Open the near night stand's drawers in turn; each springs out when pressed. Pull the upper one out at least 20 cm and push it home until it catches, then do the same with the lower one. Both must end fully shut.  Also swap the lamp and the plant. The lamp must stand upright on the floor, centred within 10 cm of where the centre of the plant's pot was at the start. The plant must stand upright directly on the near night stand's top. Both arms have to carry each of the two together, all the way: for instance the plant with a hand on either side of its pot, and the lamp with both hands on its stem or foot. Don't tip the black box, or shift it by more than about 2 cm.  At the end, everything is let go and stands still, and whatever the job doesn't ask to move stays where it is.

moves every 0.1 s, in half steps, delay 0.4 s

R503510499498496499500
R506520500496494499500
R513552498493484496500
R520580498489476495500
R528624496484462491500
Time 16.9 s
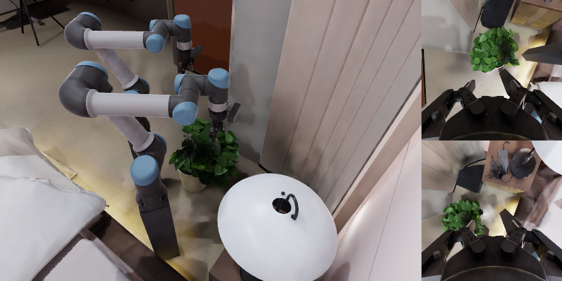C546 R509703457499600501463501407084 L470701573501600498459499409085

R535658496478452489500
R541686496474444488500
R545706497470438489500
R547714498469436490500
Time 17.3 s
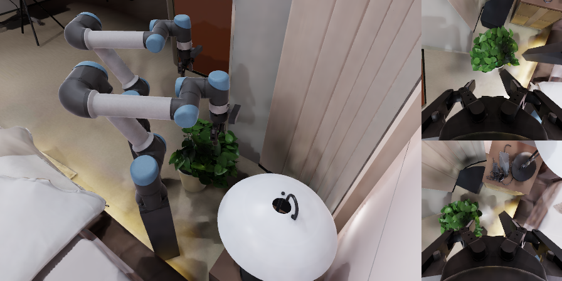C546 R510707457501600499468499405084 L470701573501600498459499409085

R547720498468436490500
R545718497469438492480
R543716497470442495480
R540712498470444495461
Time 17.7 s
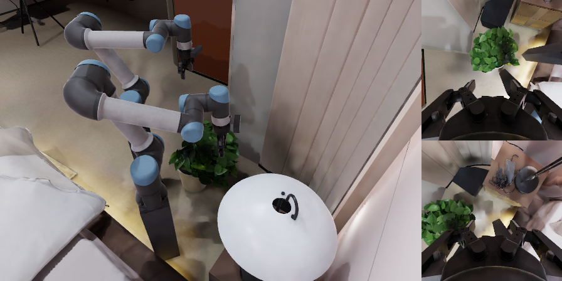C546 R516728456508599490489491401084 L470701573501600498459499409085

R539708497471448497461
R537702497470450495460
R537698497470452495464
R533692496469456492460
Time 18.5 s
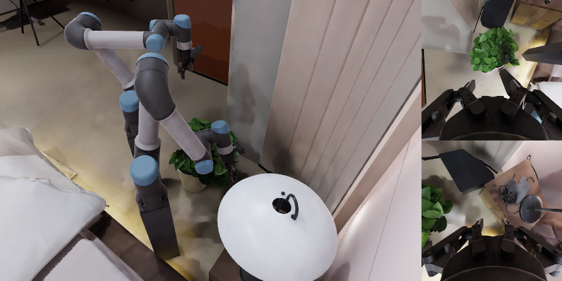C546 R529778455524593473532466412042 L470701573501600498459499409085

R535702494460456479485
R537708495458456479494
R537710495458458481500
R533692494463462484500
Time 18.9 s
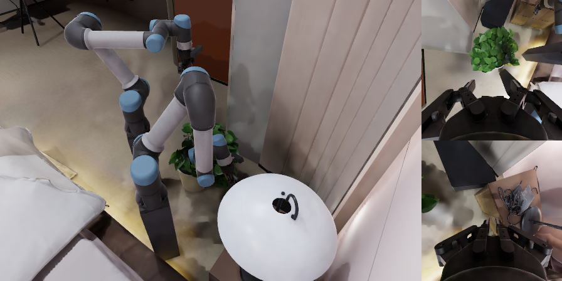C546 R534800455534587465544453424010 L470701573501600498459499409085

R527672494466468487500
R518634495474476490499
R511602497481482494499
R505566497487488496499
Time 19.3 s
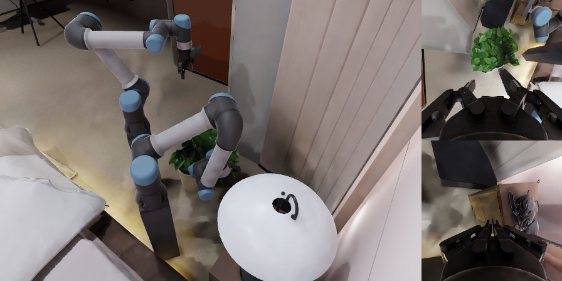C546 R540824454549577459551437442001 L470701573501600498459499409085

R501540498492492498499
R498522499496496501499
R496512499
R496506501
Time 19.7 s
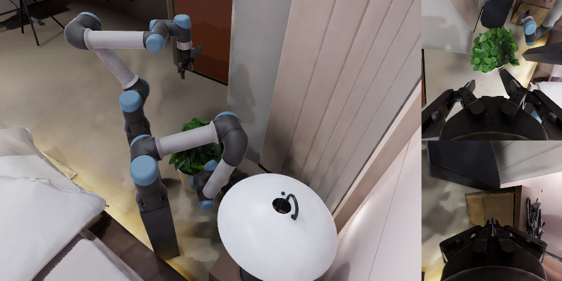C546 R544841454557570457554428456001 L470701573501600498459499409085

R496504501
R496504501
R496504501
hold
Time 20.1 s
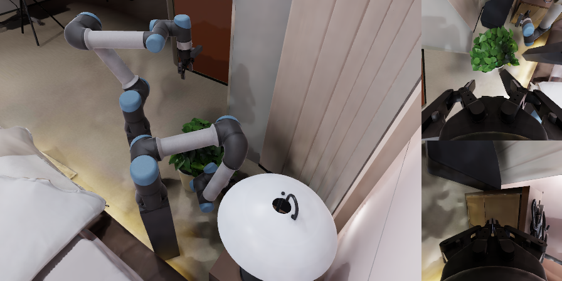C546 R544845454559568456554427458001 L470701573501600498459499409085

hold
hold
hold
hold
R511498493
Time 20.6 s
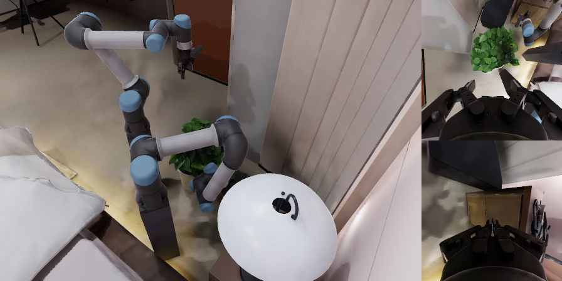C546 R544845454558569456555427459001 L470701573501600498459499409085

R521500488
R537500476
R553500466
R559500464
R562498463
R554496467
R549494471
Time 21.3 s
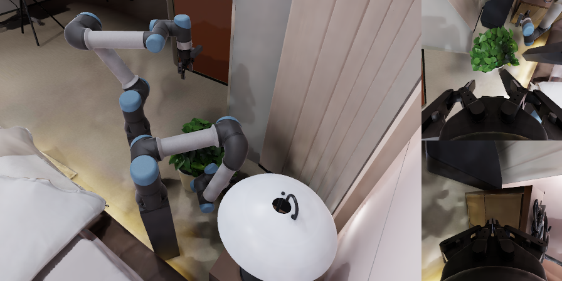C546 R545846452558569456555427459001 L470701573501600498459499409085

R539494477
R531494480
R526494485
R521494488
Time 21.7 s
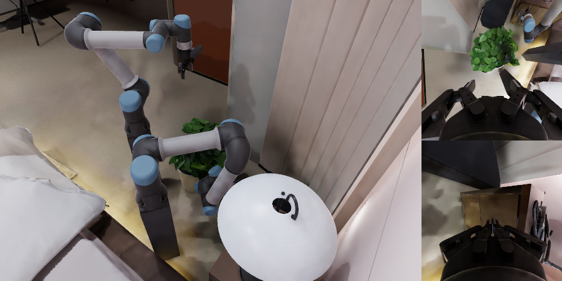C546 R551846448558569456555428459001 L470701573501600498459499409085

R518494491
R515492492
R514492496
R511492497
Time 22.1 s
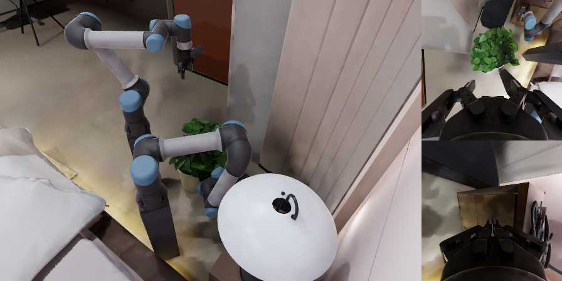C546 R554846446558569456555428459001 L470701573501600498459499409085

R511492497
R509492497
R509492497
R509492497
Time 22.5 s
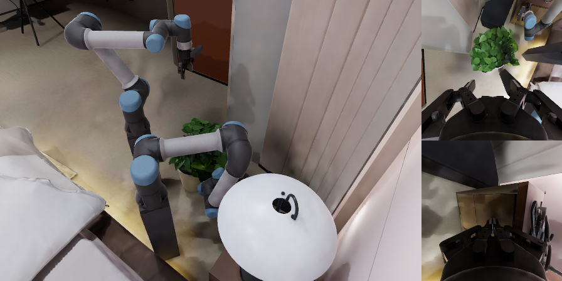C546 R555846445558569456556428459001 L470701573501600498459499409085

R509494499
R506494500
R504496499
R504496499
R504496499
R504496499
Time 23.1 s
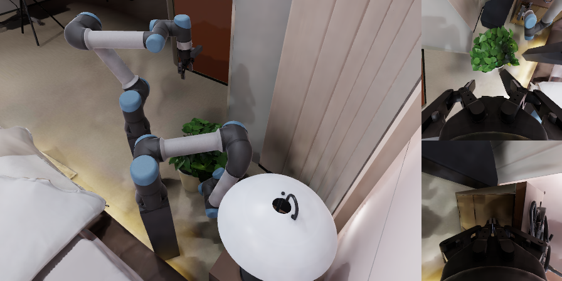C546 R556846445558569456555428459001 L470701573501600498459499409085

R504496499
R504496499
R504496499
R504496499
R504496499
R471496525501500498514
R439496548501500498506
R408488572502500501518
R385482587505500504518
R399458573510500514527
R423434553516500522525
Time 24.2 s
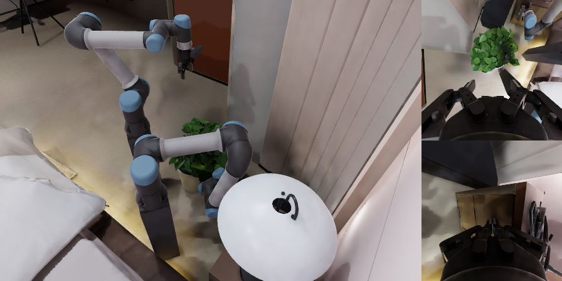C546 R555846446558569456555427459001 L470701573501600498459499409085

R452416531520500529536
R472406516525500535531
R483426507519500527522
R487450502515500519514
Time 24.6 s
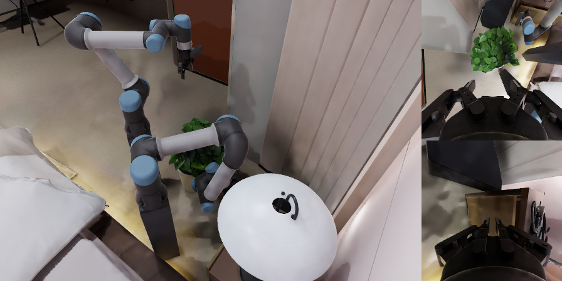C546 R545843454557571458556429457016 L470701573501600498459499409085

R489472501509500511506
R489488501504500508500
R492496500
R492500500
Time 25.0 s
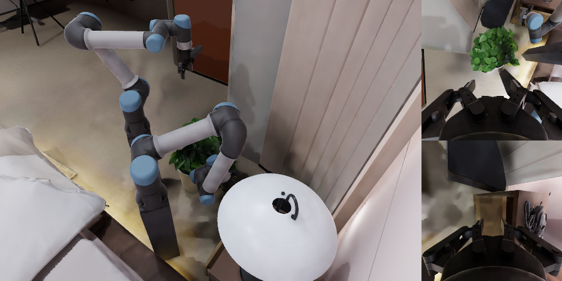C546 R541833457548580464564440452046 L470701573501600498459499409085

R494502500
R496502501
hold
hold
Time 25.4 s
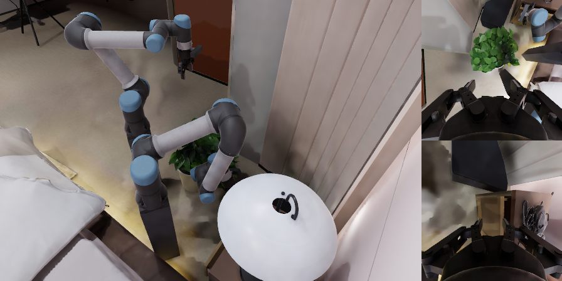C546 R540830457545583467566444450049 L470701573501600498459499409085

hold
hold
R510500495
R519502487
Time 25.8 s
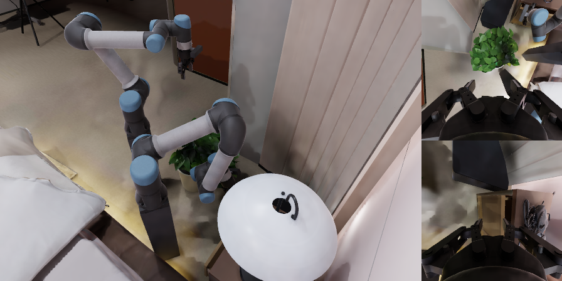C546 R540831457544583466567445450049 L470701573501600498459499409085

R538504472
R557506457
R558518455
R553532458
R539544468
R526554479
R515554486
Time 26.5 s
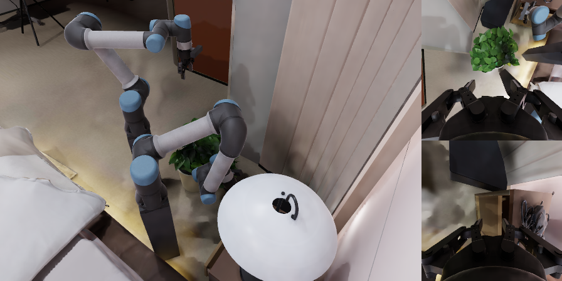C546 R543831455544583466566444450049 L470701573501600498459499409085

R509550490
R506538494
R503526497
R501516496
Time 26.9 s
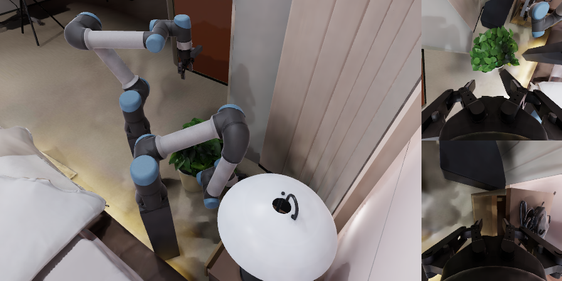C546 R549835451544583466566444450049 L470701573501600498459499409085

R501510498
R495506503
R487504507
R479502514
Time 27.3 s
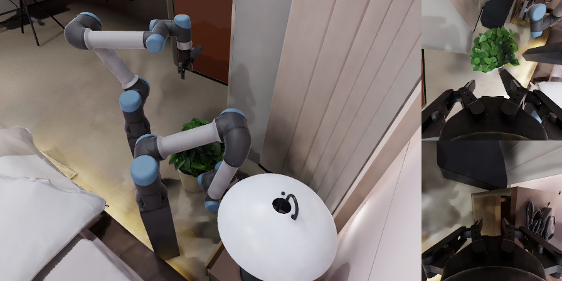C546 R550839450544583466566444450049 L470701573501600498459499409085

R471500520
R449500536
R430500549
R403498570
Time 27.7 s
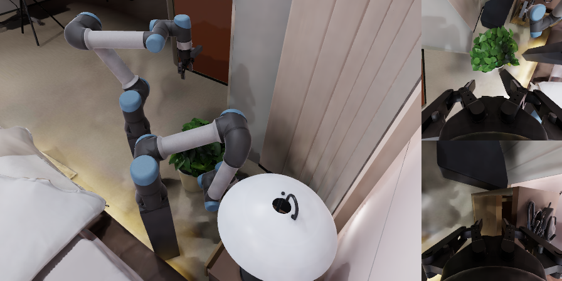C546 R549840451544583466566444450049 L470701573501600498459499409085

R381498584
R367498597
R357498602
R363498597
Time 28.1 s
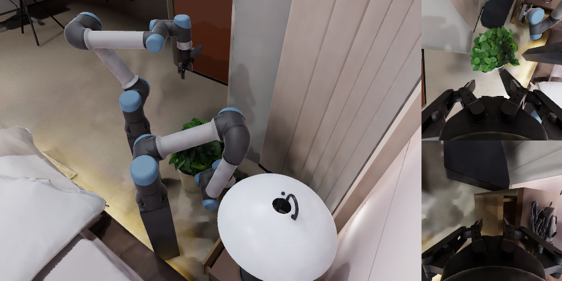C546 R545840454545583466566444450049 L470701573501600498459499409085

R369498591
R393498573
R415498557
R444498537
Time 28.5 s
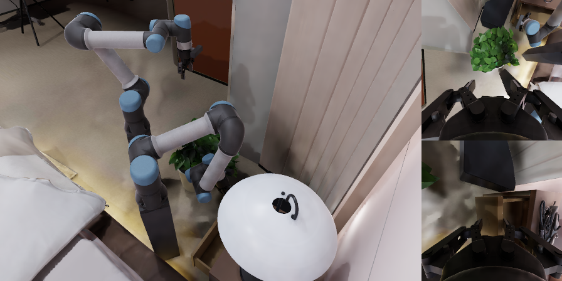C546 R530839466545583467566444450049 L470701573501600498459499409085

R466496523
R481496513
R490496505
R495496503
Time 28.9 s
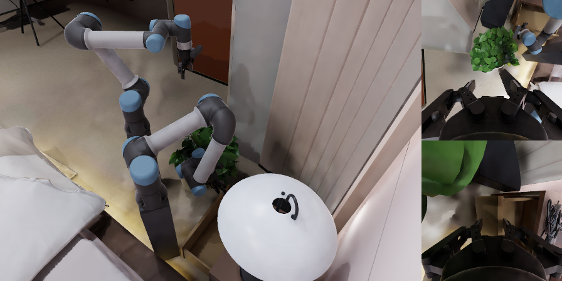C546 R517839475544583467566444450049 L470701573501600498459499409085

hold
hold
hold
hold
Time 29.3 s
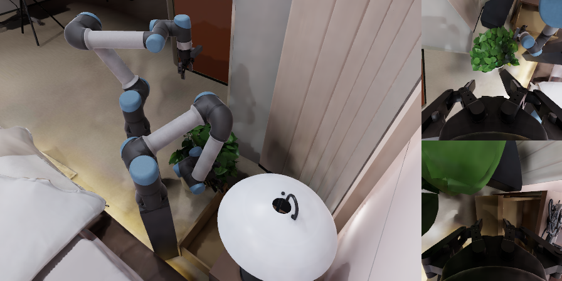C546 R514839477544583466566444450049 L470701573501600498459499409085

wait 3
R499490502
R499480502
R486456512
R473436521
R454456534500500500487
R440482544500500500487
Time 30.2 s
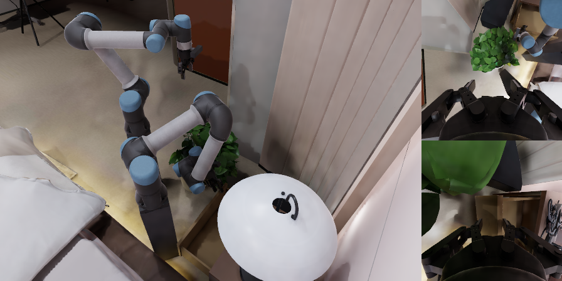C546 R513839477544583466567444450049 L470701573501600498459499409085

R454524534501500498469
R471556520501500498469
R492578504500500500460
R509590492500500500465
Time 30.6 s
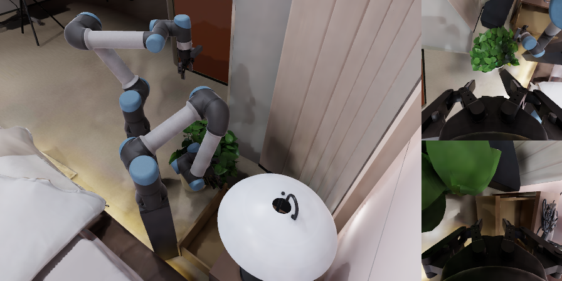C546 R511833480544583466567444450049 L470701573501600498459499409085

R520576483500500500472
R526556477500500500481
R529536475500500500490
R531522474
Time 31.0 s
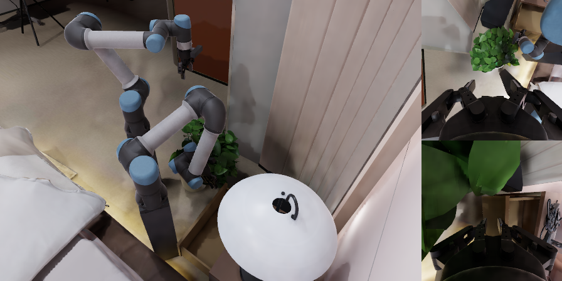C546 R507837483545583467566444450023 L470701573501600498459499409085

R531514474
R533510475
R547506462497500497499
R561506452494500494499
